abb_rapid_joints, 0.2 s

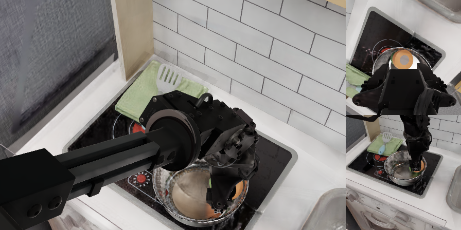R joints -6 3 32 8 44 46, 297 -22 70, 21 5 -98, -83 -52 -20, 45. Camera 37 -147 582, 47 35 -81, 60 -80 0
MoveAbsJ [-6.2,2.6,32.0,8.1,43.7,45.8], vmax, fine, tool0;
g_MoveTo 44.9;

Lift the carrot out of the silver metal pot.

MoveAbsJ [-6.3,2.7,32.3,8.5,43.4,46.0], vmax, fine, tool0;
g_MoveTo 45.7;
